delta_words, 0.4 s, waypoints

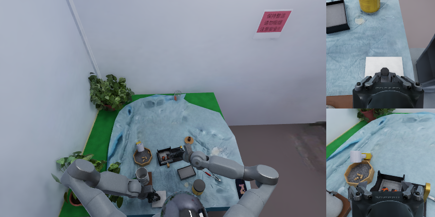R 32 1138 577, -54 66 52, 80 22 56, 84. L -60 1298 296, 49 87 3, 5 0 -100, 20. Camera 1345, -2 75 67, 100 2 0

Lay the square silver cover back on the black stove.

R right 48 up 22 near 18 tipaway 2 cw 2 tipright 1 close 1 L right 27 up 49 away 81 tipaway 1 ccw 3 tipleft 5 close 20
